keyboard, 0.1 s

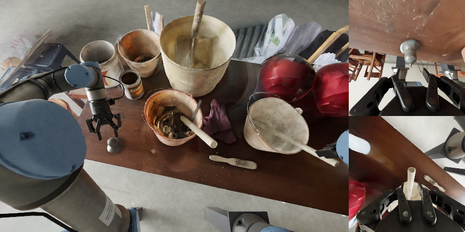R 515 544 131, 0 100 0, -90 0 -43, 42. L -291 694 224, 16 62 -77, 98 1 20, 67. Camera 790, 0 90 43, 100 0 0

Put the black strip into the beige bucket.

R> f1 s1
